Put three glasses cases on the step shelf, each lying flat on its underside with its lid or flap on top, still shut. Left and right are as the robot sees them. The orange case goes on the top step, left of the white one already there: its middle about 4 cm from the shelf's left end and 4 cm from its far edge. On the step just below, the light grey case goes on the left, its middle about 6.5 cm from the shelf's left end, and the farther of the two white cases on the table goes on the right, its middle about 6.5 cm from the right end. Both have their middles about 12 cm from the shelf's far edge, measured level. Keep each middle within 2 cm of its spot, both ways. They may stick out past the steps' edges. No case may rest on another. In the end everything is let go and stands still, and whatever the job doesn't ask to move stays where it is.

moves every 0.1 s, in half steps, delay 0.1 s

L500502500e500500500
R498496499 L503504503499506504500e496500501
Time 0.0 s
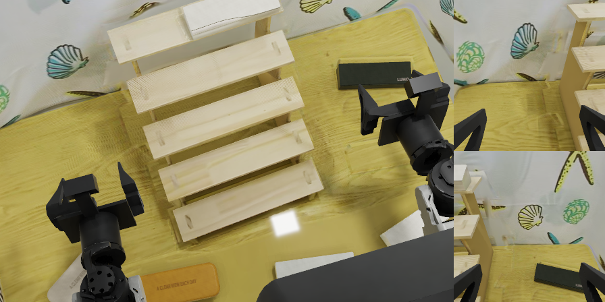C572 R567707347474532591596498528089e605701192 L449714309473538588596500529089e498699157

R498494499 L505510506495514509500e491502504
R498496499 L504518507494520513500e486504504
R498498499 L502526509492524514500e481506509
L502534507487528517500e476506510
L501542502482532520500e474508511
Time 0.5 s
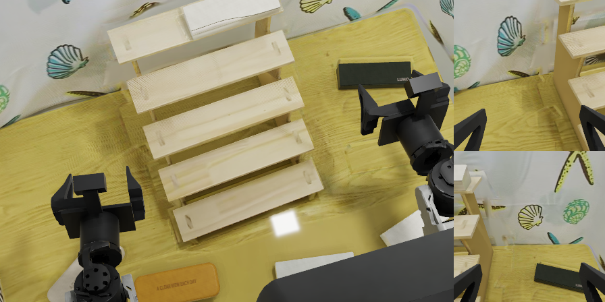C572 R567707347474532591596498528089e605701192 L452719310485542589599509513089e496700159

L501552496478534519500e471508512
L497562489474534517500e469508514
L492570479470534518500e469508514
L482574468466534517500e468508516
L475576457462532516500e466506515
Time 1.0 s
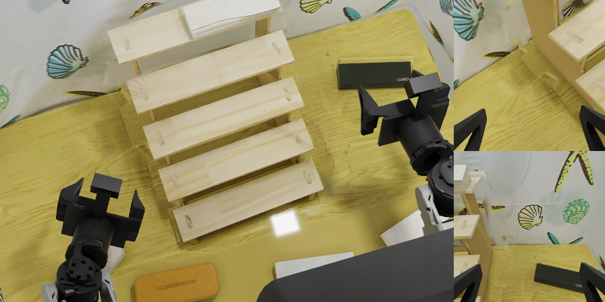C572 R567707347474532591596498528089e605701192 L453734306504561579595523477089e490702162

L469574449459530513500e466506517
L465570440457526510500e466506515
L458562436457522510500e468504516
L455554433458518509500e471504514
L454546435461514505500e473504515
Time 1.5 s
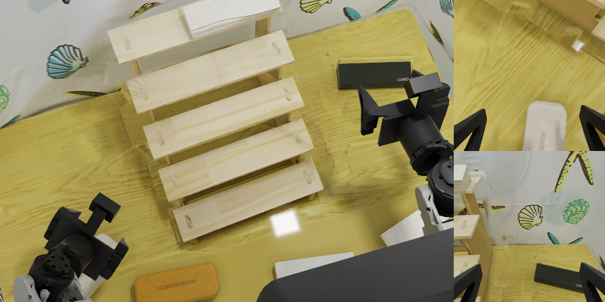C572 R567707347474532591596498528089e605701192 L445753290513587548584516448089e483703166

L458534438465512504500e475502514
L462526443468508503500e478502510
L470518454474506503500e481502509
L476512468480504503500e486500506
L485506481489502501500e491500504
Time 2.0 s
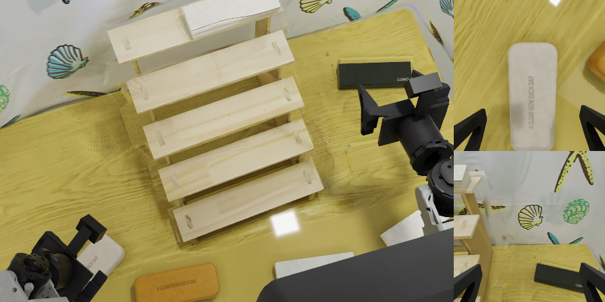C572 R567707347474532591596498528089e605701192 L437760275514597520579501439089e478704169

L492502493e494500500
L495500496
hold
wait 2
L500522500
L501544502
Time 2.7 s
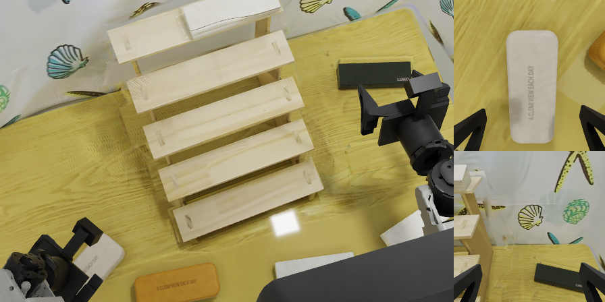C572 R567707347474532591596498528089e605701192 L435761274513598517579500439089e477704170

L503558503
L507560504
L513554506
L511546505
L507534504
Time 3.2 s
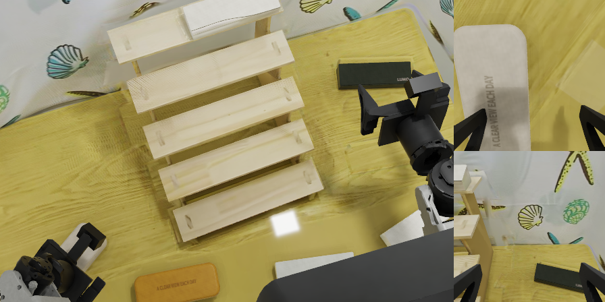C572 R567707347474532591596498528089e605701192 L433773274512598516579500439088e478705172

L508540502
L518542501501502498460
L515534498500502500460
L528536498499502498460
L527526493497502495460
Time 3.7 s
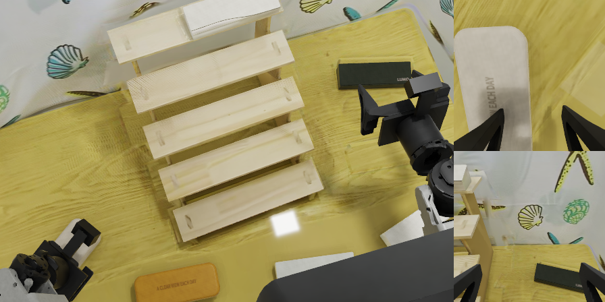C572 R567707347474532591596498528089e605701192 L429773277508598519580505440047e478705173

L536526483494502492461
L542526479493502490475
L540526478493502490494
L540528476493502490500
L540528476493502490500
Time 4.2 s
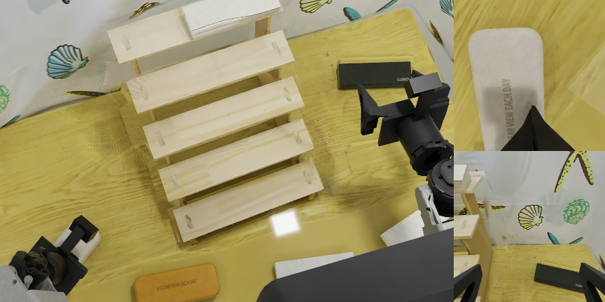C572 R567707347474532591596498528089e605701192 L428773278506598520579508440000e478705174

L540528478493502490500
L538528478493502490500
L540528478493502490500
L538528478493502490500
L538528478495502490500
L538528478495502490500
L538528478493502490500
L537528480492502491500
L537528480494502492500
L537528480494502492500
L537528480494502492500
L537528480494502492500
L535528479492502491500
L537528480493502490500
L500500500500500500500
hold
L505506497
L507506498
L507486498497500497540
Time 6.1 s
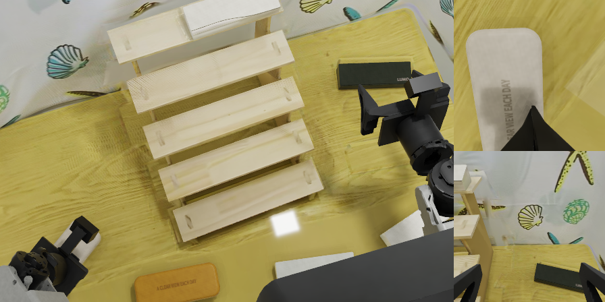C572 R567707347474532591596498528089e605701192 L429772278507598520579507439000e478705174

L505468497495500496540
L495454511492498498540
L481448522491498502540
L475460530495498503540
L473472534498498501535
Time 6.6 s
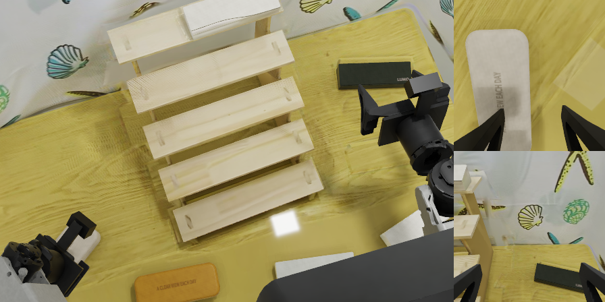C572 R567707347474532591596498528089e605701192 L429766278510599513581499441062e474705175

L486486519498500499519e469498514
L495496509500502500507e479496500
hold
hold
L501504496
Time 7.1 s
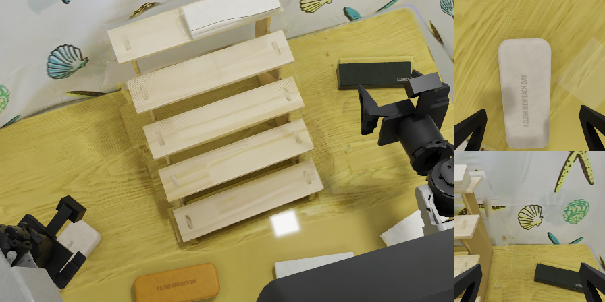C572 R567707347474532591596498528089e605701192 L426762282510599513581500441088e469706179

hold
hold
hold
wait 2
L498520501
L495540503500498500500
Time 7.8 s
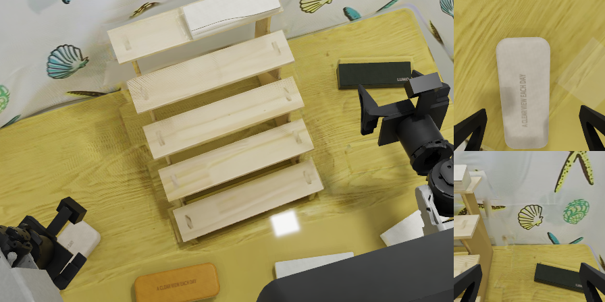C572 R567707347474532591596498528089e605701192 L426763282509599513581500441088e469706179

L495552503
L501554504500498500500
L504546507
L507540506
L505528506
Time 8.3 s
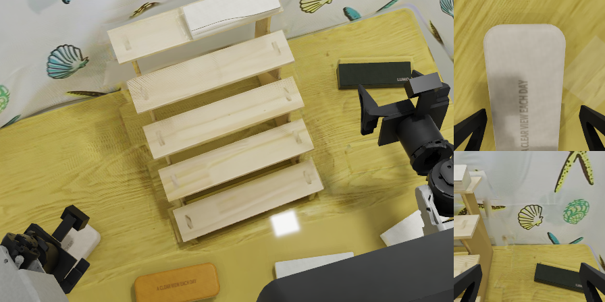C572 R567707347474532591596498528089e605701192 L424775281508599512582500442088e471706181

L503522505
L503510505501500498460
L503502505501500498460
L503498505501500498460
L503498503501500498460
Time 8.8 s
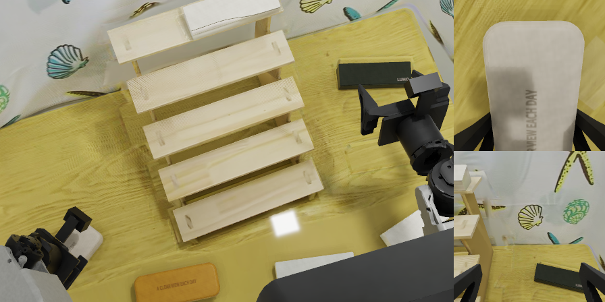C572 R567707347474532591596498528089e605701192 L424779281508599512582500442066e472707182

L503498503501500498460
L505498504501500498460
L503498503
hold
hold
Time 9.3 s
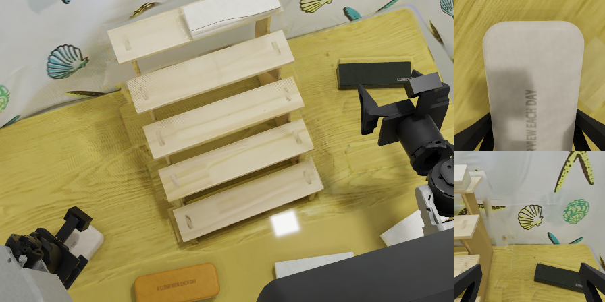C572 R567707347474532591596498528089e605701192 L425779281509599512582500442066e472707182

hold
L499476502
L499454502
L495420503503502503490
L491400502507506506490
L498384514516510511490
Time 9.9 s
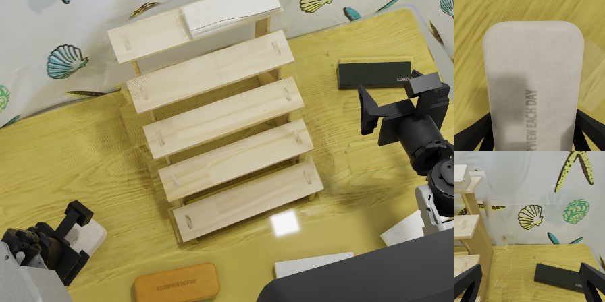C572 R567707347474532591596498528089e605701192 L428769283512598514581498441066e471706181

L507378525519514514490
L537392546521518514490e476492481
L554406566521520512490e476496497
L560414574519520512490
L554410580519520514490
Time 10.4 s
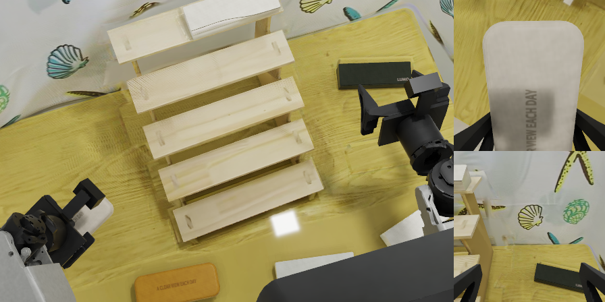C572 R567707347474532591596498528089e605701192 L437744293507596528571515431066e467705177

L551406584514520515490
L553406584511522514490e442498564
L555412589505522512490e427494585
L551414590501520511490
L556424600497520510490
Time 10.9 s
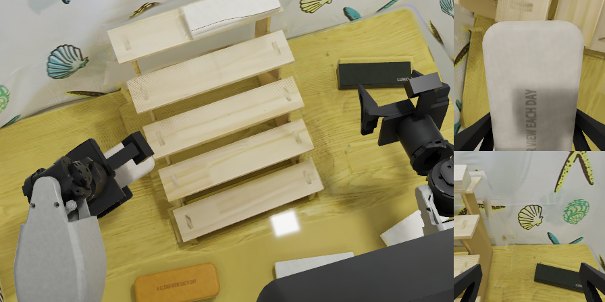C572 R567707347474532591596498528089e605701192 L455725311507594533555524420066e459705192

L566430611493520508490e445482646
L577444614490520505490e450474658
L584452620486522504490e461466670
L578462619486518504490e463460664
L578468619487516502490e464452660
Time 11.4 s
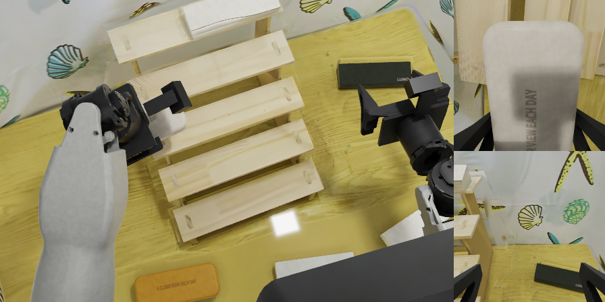C572 R567707347474532591596498528089e605701192 L468716329509596526543520412066e452703215

L566476603491514504490e471456635
L555482589493510502490e480460613
L530486563497506503490e486470577
L506488535e493484540
L494490515
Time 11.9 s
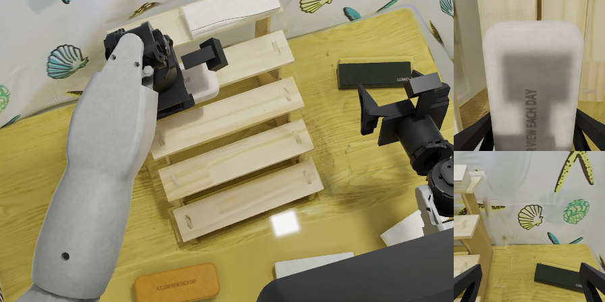C572 R567707347474532591596498528089e605701192 L480713344510598520535515408066e448697236

L491500502
L494504498
L496502499
L496502499
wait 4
L497514503496500499490
L498528508492500498490
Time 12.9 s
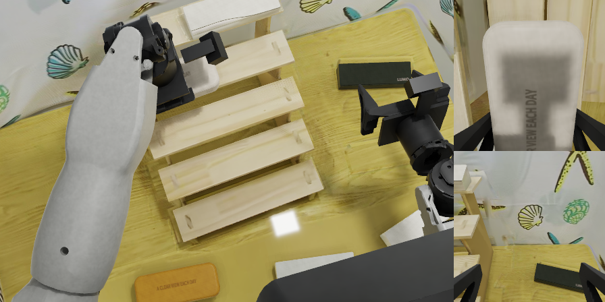C572 R567707347474532591596498528089e605701192 L480712345510597520536515408066e448696238

L498534508490500497490
L500530508493500496490e484488512
L504520509e476486512
L495514509498500499490
L485510510
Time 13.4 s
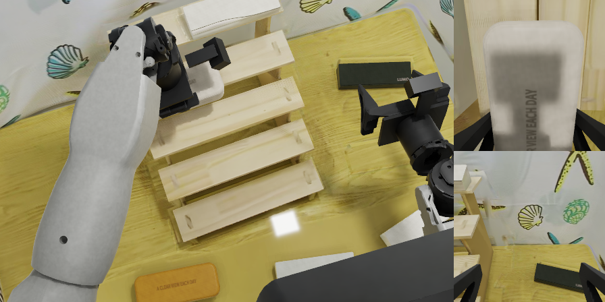C572 R567707347474532591596498528089e605701192 L482720346513598513535508407066e447695239

L489508509
L494504505e482490505
L497500503e482490505
L491496504
L493500502
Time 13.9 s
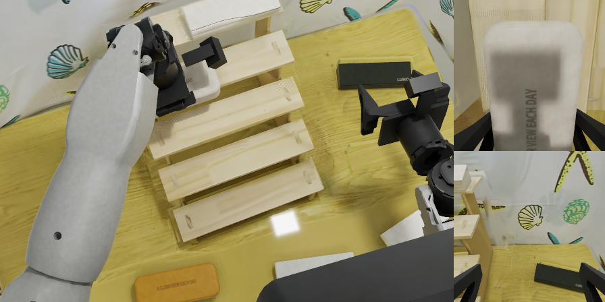C572 R567707347474532591596498528089e605701192 L480722347513598513536508407066e445694239

L495500503
L495498503
L495498503
L498498501
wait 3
L498500499500500500514
L500500500500500500511
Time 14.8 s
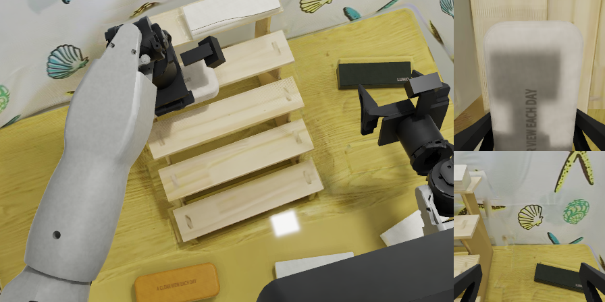C572 R567707347474532591596498528089e605701192 L480722347512598513536508407066e444694239

L500500500500500500510
hold
hold
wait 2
L501468496500498500500
L502436494502496501500
